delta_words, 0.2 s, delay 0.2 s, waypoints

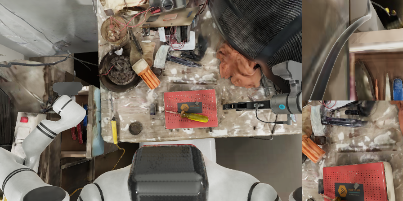R 190 718 60, -61 79 2, 79 61 -2, 59. L -442 865 53, -38 92 0, 92 38 1, 37. Camera 855, -13 98 12, 99 13 0

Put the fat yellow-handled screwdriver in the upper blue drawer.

R left 1 down 1 near 1 tipaway 0 open 1 L right 20 up 40 tipright 6 open 1
